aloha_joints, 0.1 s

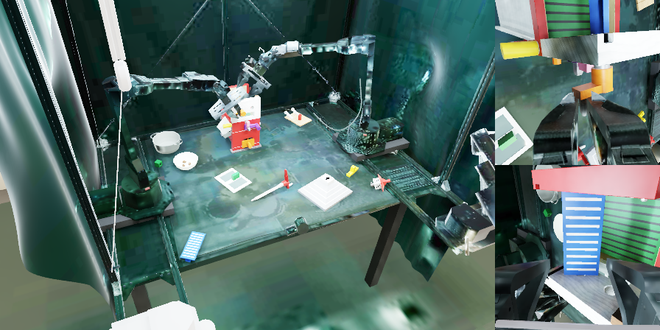R joints -39 7 4 38 46 33, 242 -14 244, 1 70 -71, 0 -71 -70, 54. L joints 17 -4 19 6 41 -79, 133 49 208, 21 -51 -83, -2 -85 52, 7. Camera -1021 484 936, 73 -30 -62, -38 -93 0
[0.300, -0.063, 0.334, 0.103, 0.713, -1.385, 0.12, -0.686, 0.123, 0.073, 0.660, 0.808, 0.573, 0.99]

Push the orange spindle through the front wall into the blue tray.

[0.300, -0.063, 0.334, 0.103, 0.712, -1.385, 0.00, -0.691, -0.023, 0.088, 0.619, 0.953, 0.594, 1.00]
